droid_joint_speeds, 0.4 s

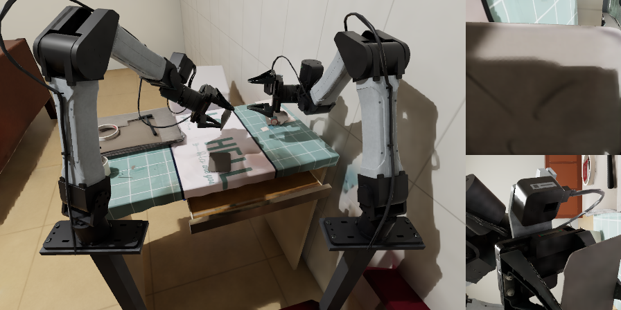R joints 11 122 62 60 -78 90, 401 -62 172, 1 100 -1, -2 -1 -100, 85. L joints -22 107 68 -18 53 -40, 339 24 127, 0 -86 -51, 2 -51 86, 67. Camera -353 16 521, 79 -2 -62, -2 -100 1

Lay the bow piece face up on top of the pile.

[0.00, 0.00, 0.00, 0.01, 0.00, 0.01, 0.12, -0.26, 0.00, 0.16, -0.51, -0.68, 0.03, 0.37]
